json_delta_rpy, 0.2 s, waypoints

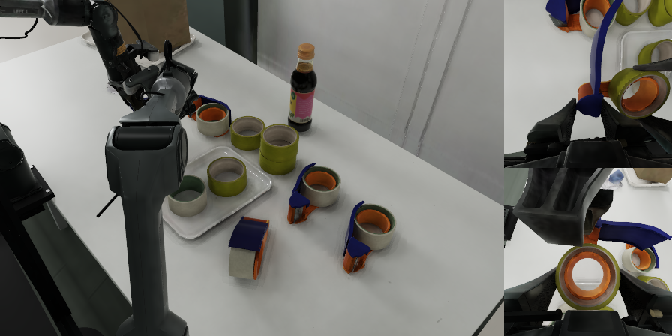R 299 150 133, 6 55 -83, 99 3 10, 90. L 291 247 144, 11 -11 -99, -8 -99 10, 40. Camera -74 -582 749, 48 54 -69, 75 -66 0

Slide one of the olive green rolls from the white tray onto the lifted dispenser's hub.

{"right": {"rotation": {"roll": -0.1, "pitch": -0.1, "yaw": 0.1}, "grip": 0.54}, "left": {"position": {"x": 0.3, "y": 0.0, "z": 0.1}, "rotation": {"roll": 0.0, "pitch": -0.1, "yaw": 0.0}, "grip": 0.00}}
